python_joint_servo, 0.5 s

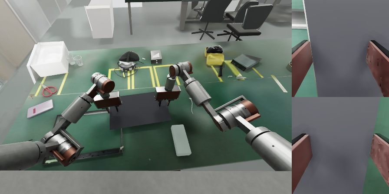R joints 154 -96 -122 -36 30 97 15, 576 -130 46, -2 6 -100, 14 -99 -6, 53. L joints -117 -96 126 -83 -14 105 -50, 523 220 44, 1 -6 -100, 18 -98 6, 51. Torso joints 27. Base. Camera 64 0 777, 62 0 -79, 0 -100 1
right.servo_j([2.694, -1.669, -2.121, -0.632, 0.520, 1.686, 0.268])
right.gripper.move(0.053)
left.servo_j([-2.034, -1.676, 2.199, -1.449, -0.245, 1.838, -0.864])
left.gripper.move(0.051)
torso.move(0.027)
base.move(0.000, 0.000, 0.000)

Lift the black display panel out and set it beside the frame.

right.servo_j([2.678, -1.629, -2.076, -0.664, 0.491, 1.705, 0.223])
right.gripper.move(0.049)
left.servo_j([-2.063, -1.703, 2.249, -1.387, -0.262, 1.802, -0.916])
left.gripper.move(0.049)
